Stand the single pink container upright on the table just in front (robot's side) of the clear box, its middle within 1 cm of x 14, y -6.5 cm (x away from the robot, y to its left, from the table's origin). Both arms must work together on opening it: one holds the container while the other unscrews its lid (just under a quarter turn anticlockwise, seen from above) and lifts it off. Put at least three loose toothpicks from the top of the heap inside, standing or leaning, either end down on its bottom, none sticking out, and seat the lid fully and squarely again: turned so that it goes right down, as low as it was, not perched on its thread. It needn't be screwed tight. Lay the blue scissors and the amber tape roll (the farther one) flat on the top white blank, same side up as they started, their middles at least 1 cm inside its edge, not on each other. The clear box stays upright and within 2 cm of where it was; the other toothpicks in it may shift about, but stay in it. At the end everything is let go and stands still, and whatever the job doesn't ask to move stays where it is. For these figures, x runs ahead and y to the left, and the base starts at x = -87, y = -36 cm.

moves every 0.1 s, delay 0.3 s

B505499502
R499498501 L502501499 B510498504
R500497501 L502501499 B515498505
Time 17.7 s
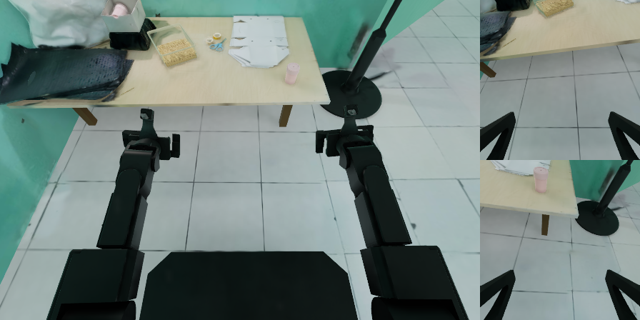C560 R570626353507552585599483502099e578604235 L436630351491554584599515501099e431604234

R500498501 L502501499 B519497505
R499498501 L502501499 B520496506
R499498501 B520496506
R500498501 B520496507
B520496506
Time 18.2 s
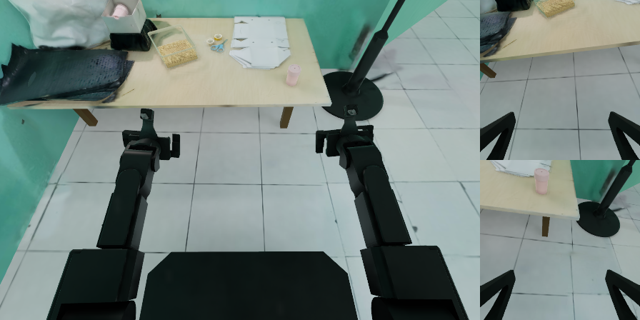C560 R573628350507552585599483502099e581606232 L439631347490554584599515502099e434606229

B520496507
B520496507
B520496507
B520496506
B520496506
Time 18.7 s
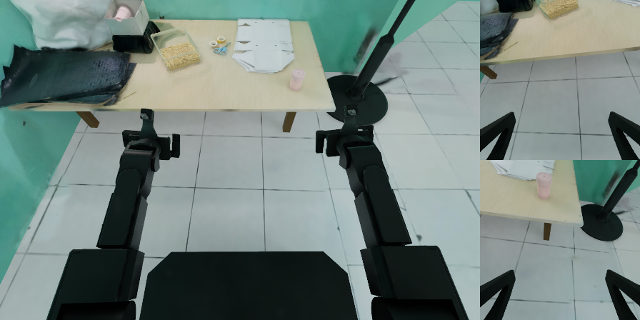C560 R569633350508552585599483501099e576611232 L434636349491554584599515501099e428611232

B520496506
B520496506
B520496506
B521496507
B521495507
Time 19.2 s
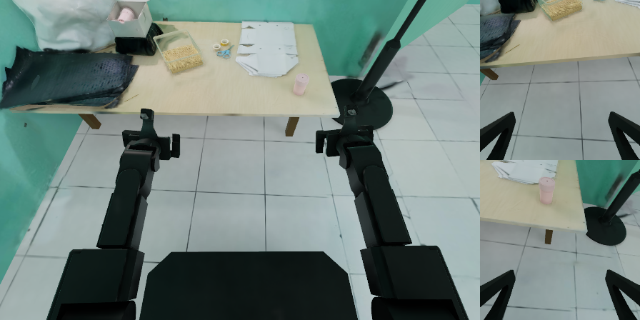C560 R575626350507552585599483502099e583603232 L441629347490554584599515502099e436603230

B521495507
B520495507
B520496506
B520496506
B520496506
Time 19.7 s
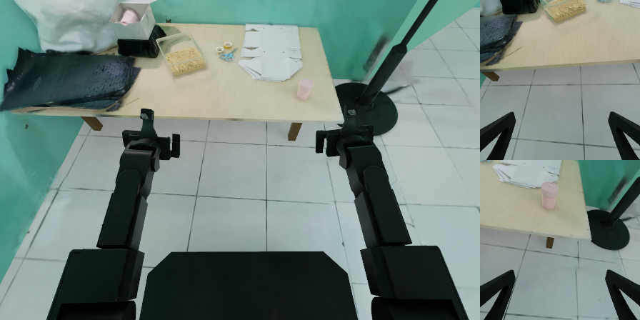C560 R568631352507552585599483502099e576609234 L434634350491554584599515501099e429609232

B520496506
B520496507
B520496507
B520496507
B520496507
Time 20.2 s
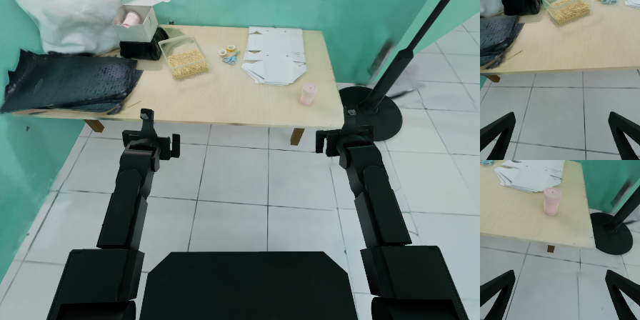C561 R573631344508552585599483501099e581609226 L439634343491554584599515501099e433609225

B520496506
B520496506
B520495506
B520495506
B520495507
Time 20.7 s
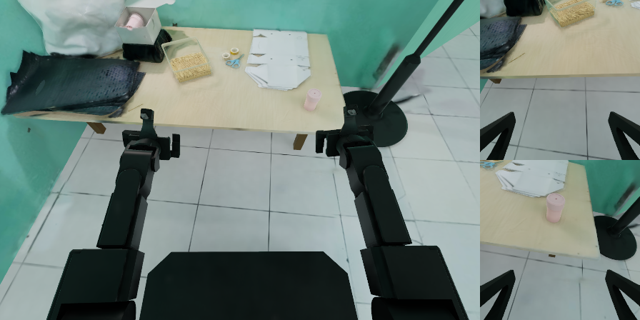C560 R570629351508552585599483501099e577607233 L436633349491554584599515501099e430607232

B520496507
B520496507
B520496507
B520496506
B520496506
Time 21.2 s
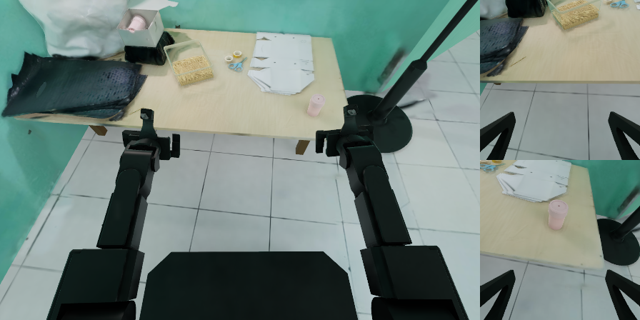C560 R572627351507552585599483502099e581604233 L438630348490554584599515502099e434605230

B520496506
B520496506
B520496507
B520495507
B520495507
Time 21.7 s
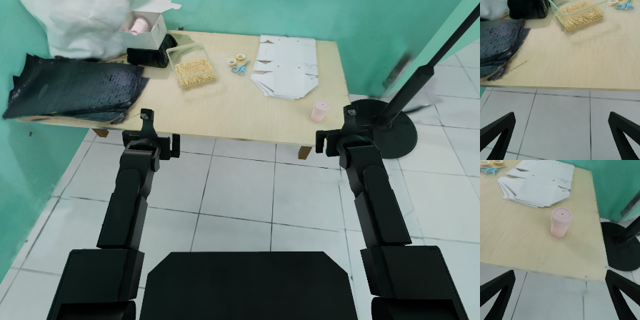C560 R574630350508552585599483501099e582608232 L440633349491554584599515501099e434608231

B520495507
B521496506
B521496506
B521496506
B520496506
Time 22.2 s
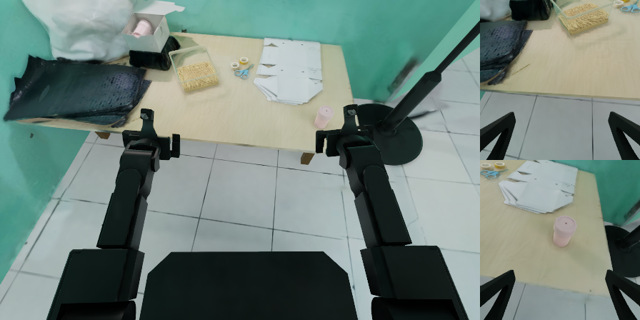C561 R575630350508552585599483501099e582607232 L441633349491554584599515501099e435608231

B520496507
B520496507
B520496507
B520496506
B520496506
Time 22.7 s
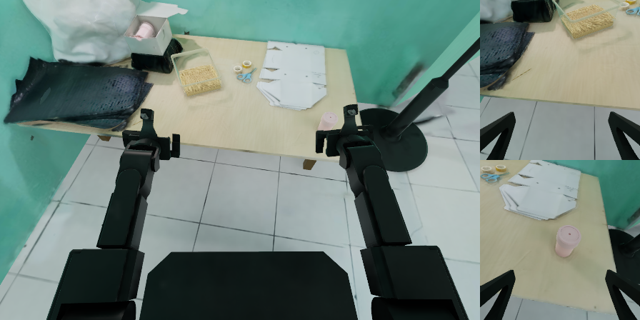C560 R572628351507552585599483502099e581606233 L438632348490554584599515502099e433606230

B520496507
B520496507
B520496507
B520496506
B520496506
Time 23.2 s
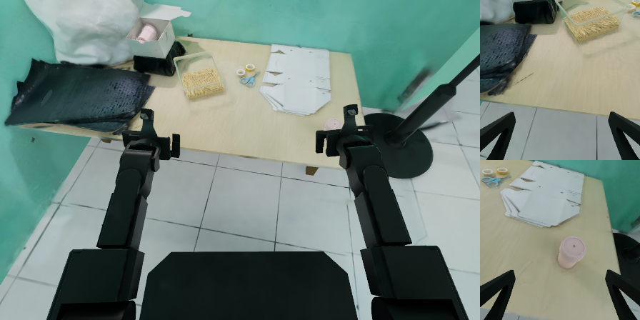C560 R572629351507552585599483502099e580607233 L438632349491554584599515501099e432607232

B520496506
B520496507
B520496507
B520496507
B520496506
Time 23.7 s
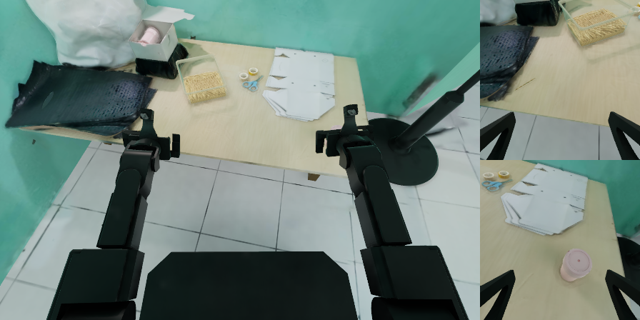C560 R573629352506552585599483503099e582607234 L438632349490554584599515502099e434607231

B520496506
B520497506
B520497506
B520497507
B521497507
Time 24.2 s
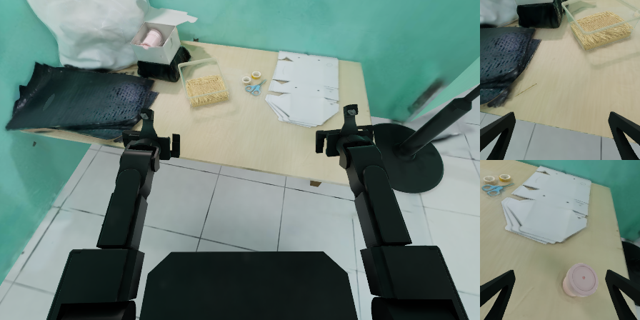C560 R574630349507552585599483502099e582608231 L440633347491554584599515501099e435608229

B521497507
B521497507
B521498506
B520498506
B520498506
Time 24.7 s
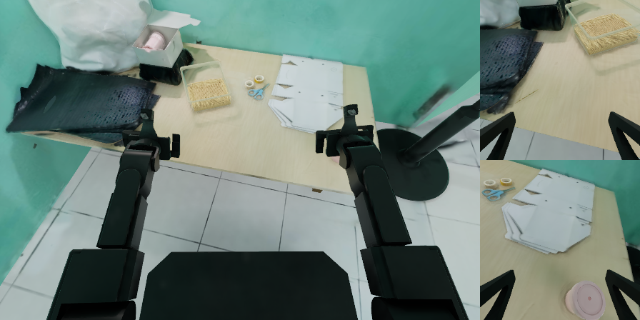C560 R574630351508552585599483501099e581608233 L440633349491554584599515501099e434608232

B520498506
B520498507
B521498507
B521497507
B521497507
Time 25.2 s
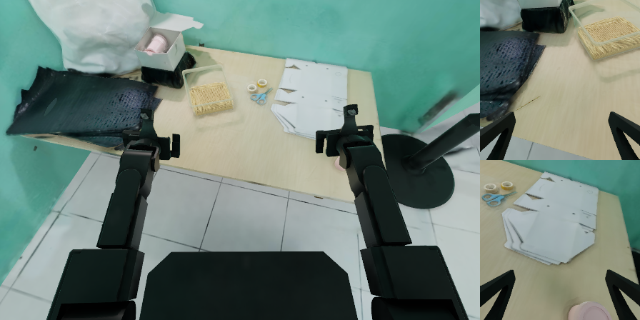C561 R574628349508552585599483501099e581606231 L439631347491554584599515501099e434606230

B520497506
B520498506
B520498506
B520498506
B521498507
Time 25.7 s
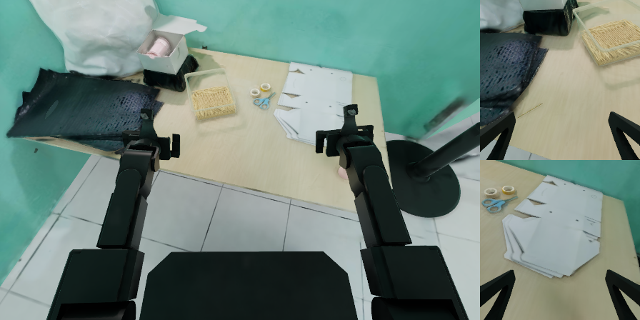C561 R573628352507552585599483503099e582606234 L438632349490554584599515502099e434606231

B521497507
B521497507
B521497506
B520498506
B520498506
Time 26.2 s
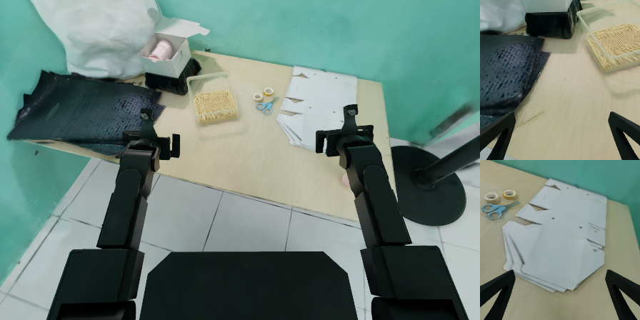C560 R571629350507552585599483502099e579607232 L436632347490554584599515502099e432607230

B520498507
B520498507
B521498507
B521497506
B521497506
